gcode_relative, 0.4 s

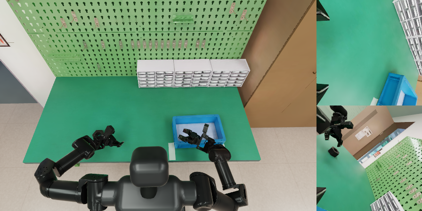R 433 -185 237, 47 88 -1, 70 -37 -62, 107. L 452 240 125, 52 -58 -63, -75 -67 0, 107. Camera -161 -39 1403, 57 0 -82, -1 -100 0

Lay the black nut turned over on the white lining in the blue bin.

T1 G91 G1 X-8.6 Y50.6 Z-0.1 A7.5 B-4.1 C4.4 S107.2
T2 G91 G1 X4.2 Y57.7 Z-10.0 A0.3 B-0.2 C4.7 S107.4
